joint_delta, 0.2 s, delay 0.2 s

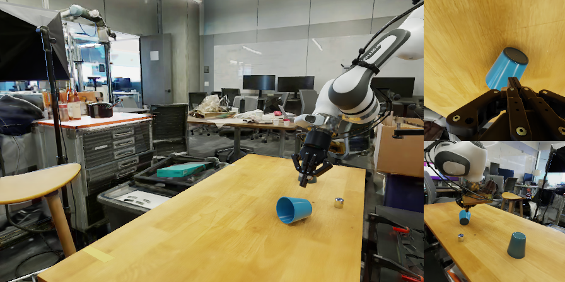R joints 70 -30 -90 -157 0 157 -98, 410 -3 103, 14 48 -86, -97 23 -3, 3. Camera 249 816 400, 50 -84 -21, -86 -51 0

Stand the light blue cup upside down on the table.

R492427453437557618499558
